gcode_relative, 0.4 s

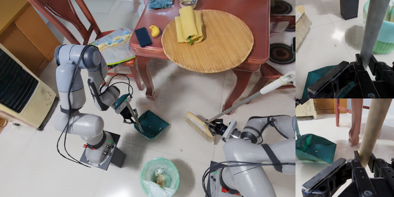R 347 -236 277, 35 92 -17, 94 -35 4, 19. L 208 226 309, -32 -79 -51, -92 38 0, 19. Camera -182 -162 1498, 43 27 -86, 30 -94 -15

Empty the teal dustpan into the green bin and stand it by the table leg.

T1 G91 G1 X0.1 Y0.1 Z-0.4 A0.0 B0.0 C-0.1 S0.1
T2 G91 G1 X0.0 Y0.0 Z0.0 A0.0 B0.0 C0.0 S0.0
